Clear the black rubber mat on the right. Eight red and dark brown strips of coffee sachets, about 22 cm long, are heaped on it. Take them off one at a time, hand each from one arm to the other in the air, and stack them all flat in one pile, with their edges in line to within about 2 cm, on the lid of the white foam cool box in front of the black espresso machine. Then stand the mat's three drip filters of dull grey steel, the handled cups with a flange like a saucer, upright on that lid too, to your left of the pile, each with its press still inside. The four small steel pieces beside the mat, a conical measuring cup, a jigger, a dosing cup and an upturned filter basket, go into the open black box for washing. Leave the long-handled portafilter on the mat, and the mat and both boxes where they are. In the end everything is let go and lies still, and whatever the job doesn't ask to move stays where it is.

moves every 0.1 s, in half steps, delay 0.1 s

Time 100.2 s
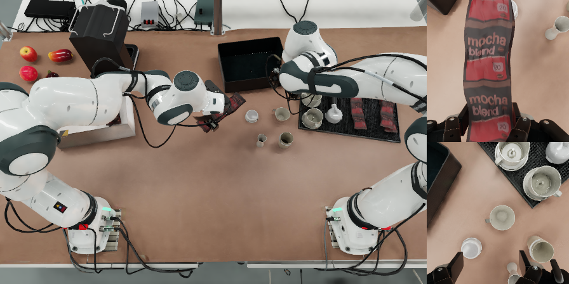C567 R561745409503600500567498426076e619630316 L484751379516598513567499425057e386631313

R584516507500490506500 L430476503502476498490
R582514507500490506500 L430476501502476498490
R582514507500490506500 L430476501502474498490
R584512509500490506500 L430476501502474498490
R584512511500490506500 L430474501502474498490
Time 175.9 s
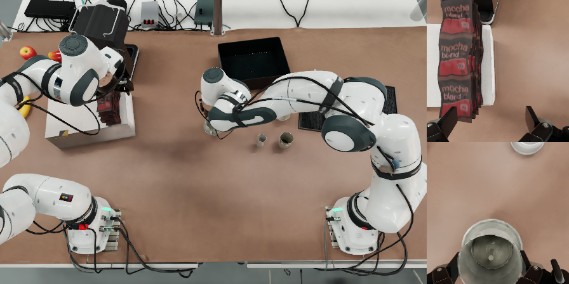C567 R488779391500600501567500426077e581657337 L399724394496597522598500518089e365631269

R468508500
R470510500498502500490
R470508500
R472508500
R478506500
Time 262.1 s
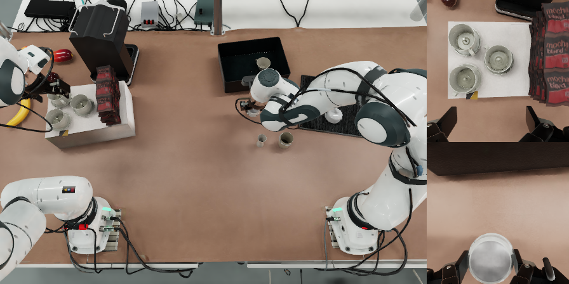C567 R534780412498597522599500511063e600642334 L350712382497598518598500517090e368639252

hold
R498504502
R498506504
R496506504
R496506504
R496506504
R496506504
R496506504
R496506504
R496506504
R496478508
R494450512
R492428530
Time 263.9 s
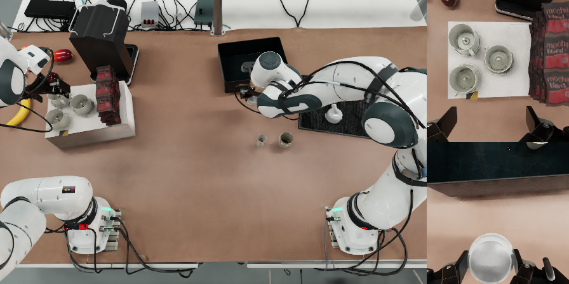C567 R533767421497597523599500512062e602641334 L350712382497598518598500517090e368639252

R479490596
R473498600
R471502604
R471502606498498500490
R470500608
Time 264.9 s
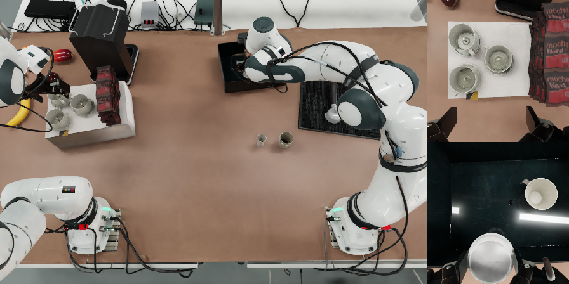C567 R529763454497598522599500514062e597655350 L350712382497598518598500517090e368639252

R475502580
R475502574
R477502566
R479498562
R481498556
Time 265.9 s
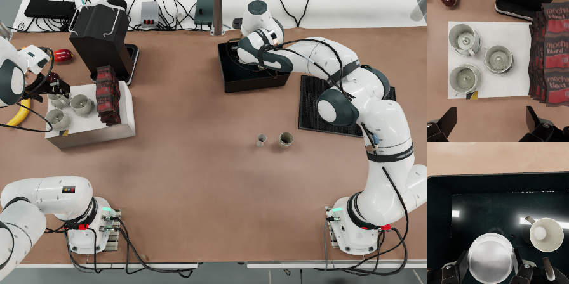C567 R525764474497598522599500515062e592674362 L350712382497598518598500517090e368639252

R488496530
R488496530
R490496522
R490498516
R492498512
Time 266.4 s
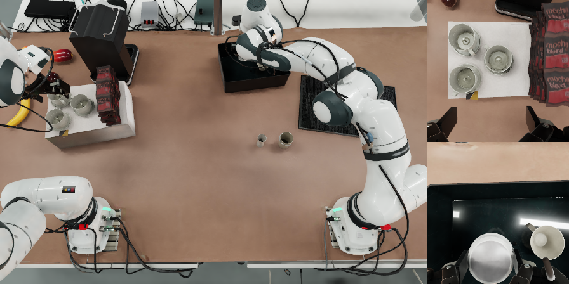C567 R524764478497598522599500515062e591679364 L350712382497598518598500517090e368639252

R492496508
R494496506
R494494506
R494496504
R496498504
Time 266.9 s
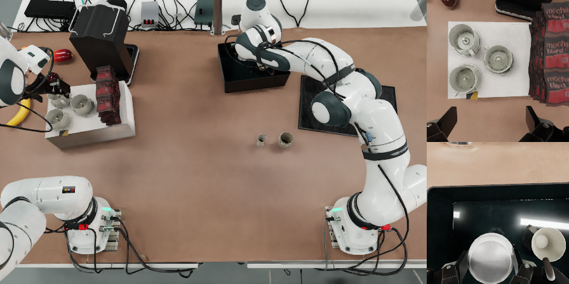C567 R523764478497598522599500515062e590681364 L350712382497598518598500517090e368639252

hold
hold
hold
hold
hold
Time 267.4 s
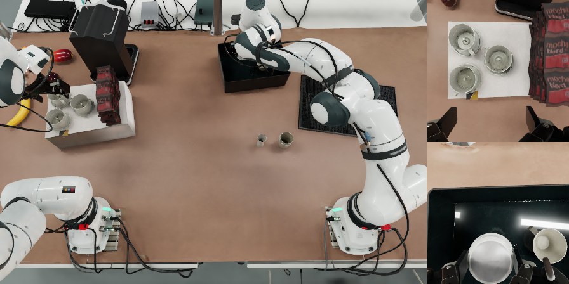C567 R523764479497598522599500515062e590683365 L350712382497598517598500517090e368639252

hold
R498520498
R494542498
R494568498
R492586502
R492596506
R494598508
R496592510
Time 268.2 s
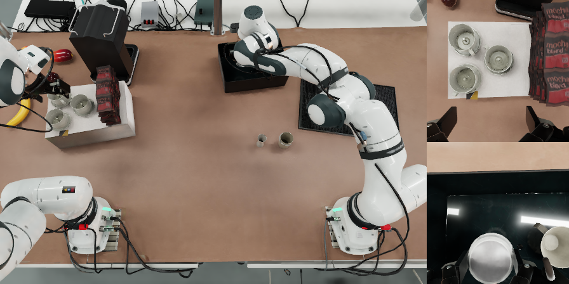C567 R522777477497598520599500516062e589688366 L350712382497598517598500517090e368639252

R496584512
R498564514506500500490
R498546514506500500490
R498532516506500500490
R498526516508500500490
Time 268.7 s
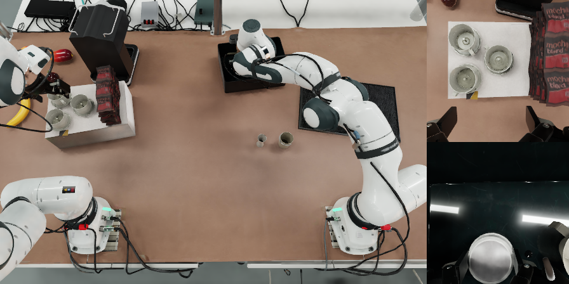C567 R522791477497598519599500516062e588695367 L350712382497598517598500517090e368639252

R498516514508500500490
R498508514508500498490
R500504512506500498490
R500504512506500498490
R500504510506500498490
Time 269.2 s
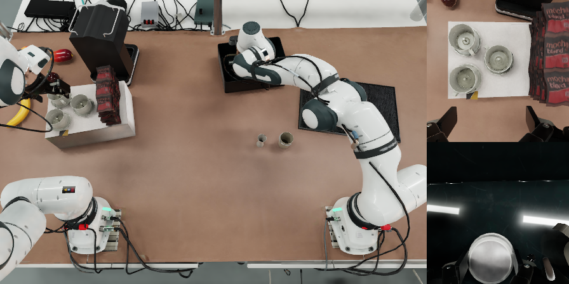C567 R522793477496598519599501516062e588697367 L350712382497598517598500517090e368639252

R502504510506500498490
R502504508506500498522
R502504508504500498522
R504504504504500498522
R504502502502502498517
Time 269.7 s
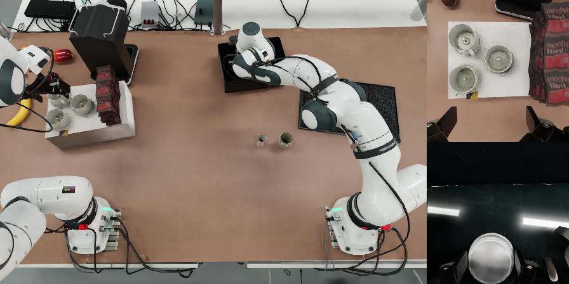C567 R521794478496598521599501516073e588698367 L350712382497598517598500517090e368639252

R502476502502502498505
R502452500
R502422498
R504400494
R508386488
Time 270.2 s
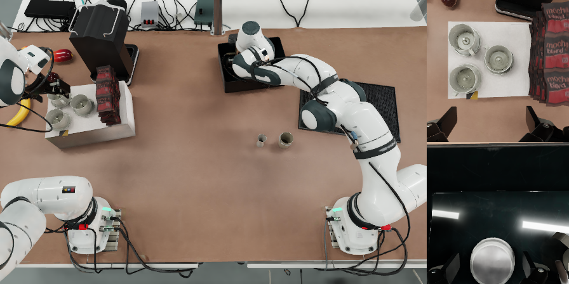C567 R521790480495597524599500517084e588697367 L350712382497598517598500517090e368639252

R512382482494502496500
R514384476492502496500
R514388474492502496500
R521406452490502498500
R529424432490502498500
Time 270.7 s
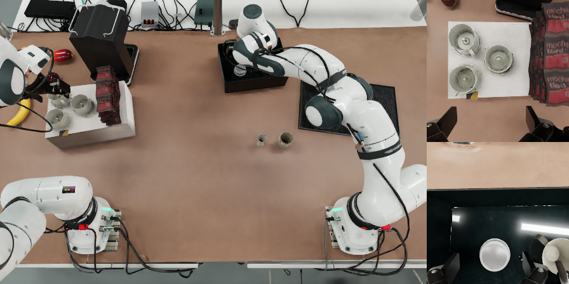C567 R521770482496597525599500516084e589688365 L350712382497598517598500517090e368639252

R539454407488502498500
R550476385486502498500
R556490373486504498500
R562496367486504500500
R564496365486504500500
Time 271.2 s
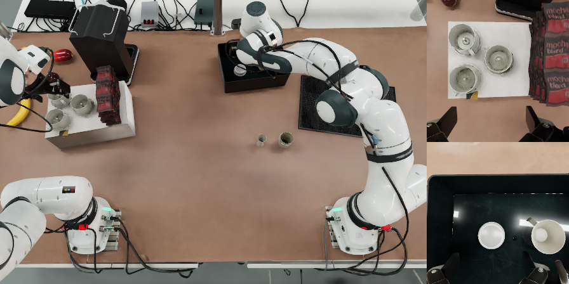C567 R525765472498597522599499517084e592672360 L350712382497598517598500517090e368639252

R564496365488504500500
R564494365488506502500
R560492363488506502500
R560492363488506502500
R558492365488506502500
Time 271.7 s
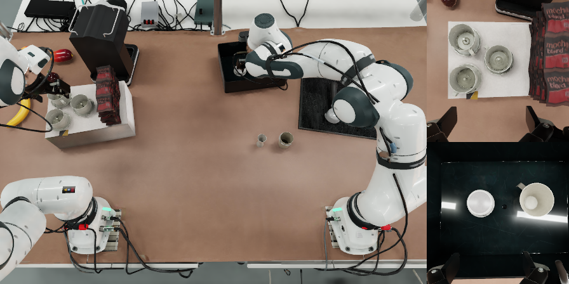C567 R533767455499598518599497516084e597657352 L350712382497598517598500517090e368639252

R556492365488506504500
R556492365490506504500
R554492365490506504500
R554492365488506506500
R554490365488506506500
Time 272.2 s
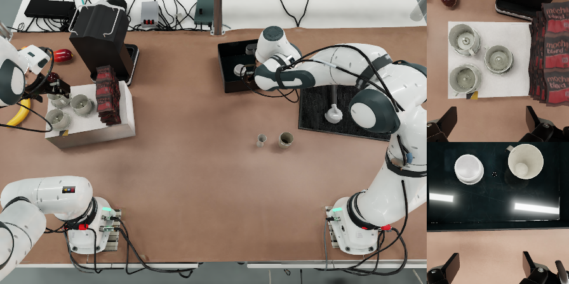C567 R541768439501599515599497516084e602647343 L350712382497598517598500517090e368639252

R554490367488506506500
R556490367490506504500
R556490367490506504500
R554492367490506504500
R554492369490508504500
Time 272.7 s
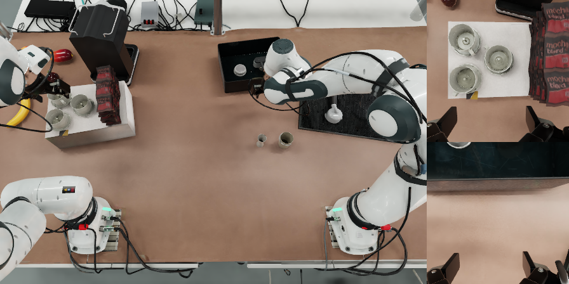C567 R549769422501599510599497516084e607639335 L350712382497598517598500517090e368639252

R556492371492508504500
R556492371492508504500
R556492371492508504505
R558490371492508504505
R558490373492508504505
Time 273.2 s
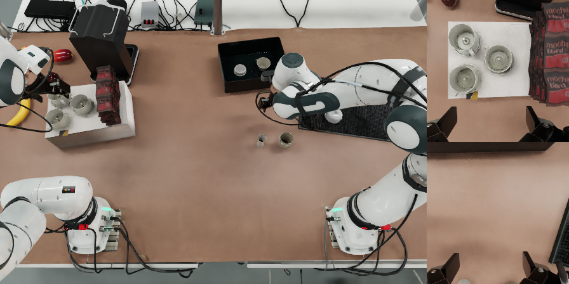C567 R556771404502600506599497515087e612634325 L350712382497598517598500517090e368639252

R558490377492506504500
R547488401494506504500
R543490409496504504500
R539490417496504504500
R535492420496504504500
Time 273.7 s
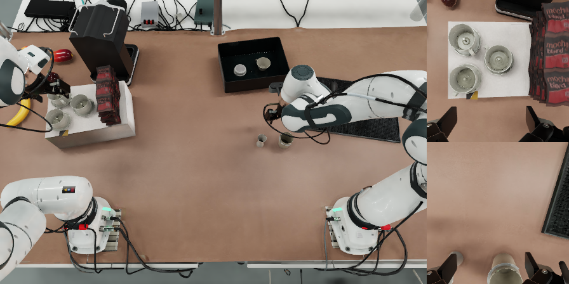C567 R562771390502600503599498513089e617630316 L350712382497598517598500517090e368639252

R533492426496502504500
R529490432
R527490438
R523490442
R523490446496500504500
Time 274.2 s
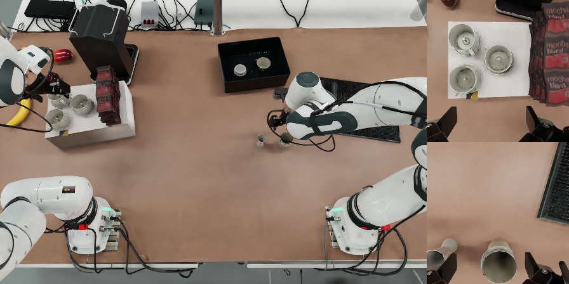C567 R566772383502600502599498512089e619629312 L350712382497598517598500517090e368639252

R521490448
R521490448
R521490450
R519488454
R517488458
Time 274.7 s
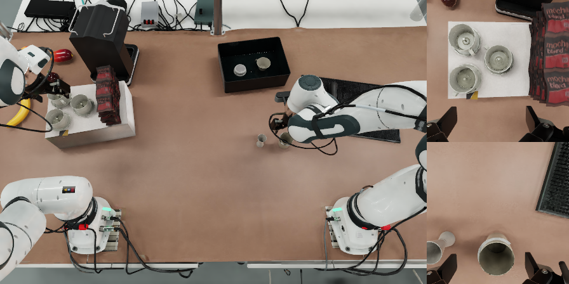C567 R567772380502600501599498512089e620628309 L350712382497598517598500517090e368639252

R515488464
R514488466
R512490466
R512490466
R512488470
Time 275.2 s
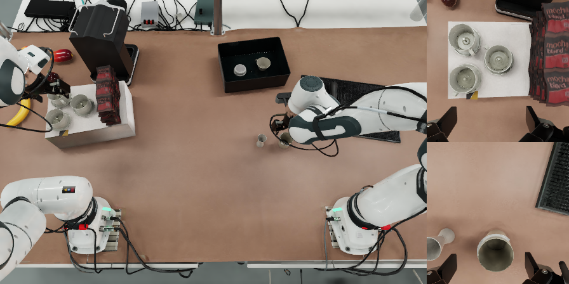C567 R568772378501600500599499512089e621628308 L350712382497598517598500517090e368639252

R510488482
R508488492
R504492500
R502496504
R500502506
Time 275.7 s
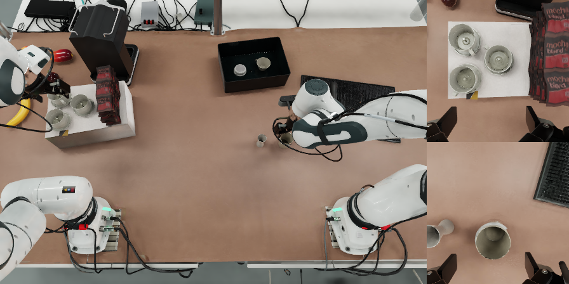C567 R569770374500600501599500512089e624627303 L350712382497598517598500517090e368639252

R500504506
R498504504
R496504504
R496504502
R496504502
R496504502
R496504504
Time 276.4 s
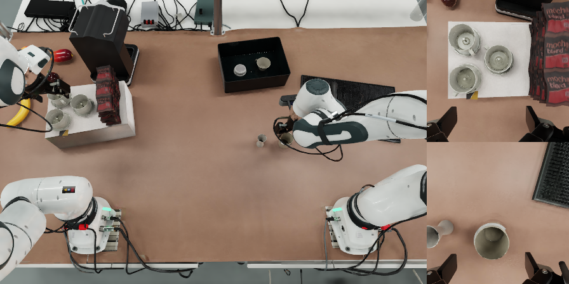C567 R570770375500600501599500512089e624627303 L350712382497598517598500517090e368639252

R496504504
R496506504
R498506502
R498506502
hold
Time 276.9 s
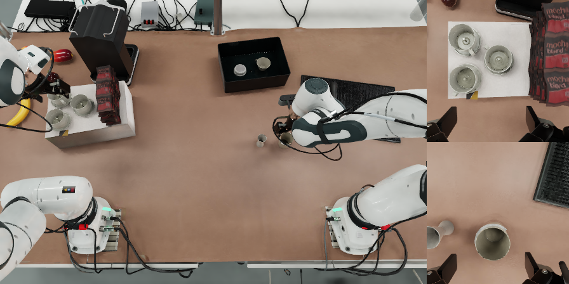C567 R569771375500600500599500512089e623628303 L350712382497598517598500517090e368639252

hold
hold
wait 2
R500520504
R498542510
R496562510
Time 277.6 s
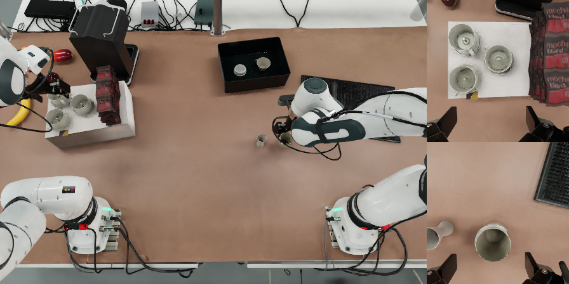C567 R569772375500600499599500512089e622628305 L350712382497598517598500517090e368639252

R496576510
R498574506
R500566504
R502552504
R504540502
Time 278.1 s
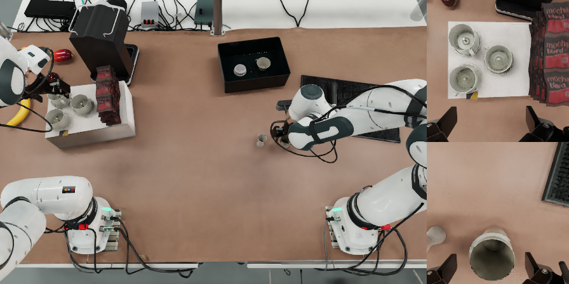C567 R569783375499600498599501511089e617630315 L350712382497598517598500517090e368639252

R502524504
R502512504
R502504504
R500500506
R500498506504500498486
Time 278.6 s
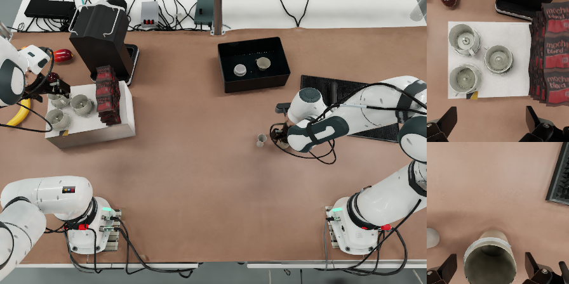C567 R569787375499600498599501511089e615631319 L350712382497598517598500517090e368639252

R502498504504500498486
R502498504504502498479
R502496502504502498492
R500494498502502500486
R502492496500500500493
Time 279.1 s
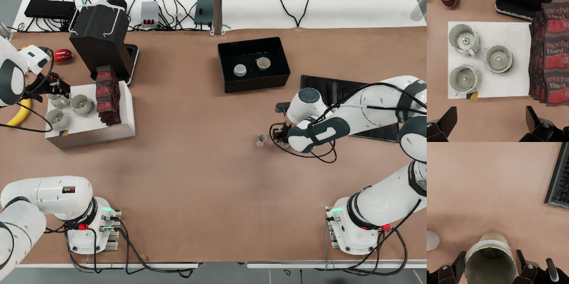C567 R569787376500600500599500511068e615631319 L350712382497598517598500517090e368639252

R502490496500500500485
R502486496500500500491
R502484496500500500460
R502480496500500500460
R502458496500500500460
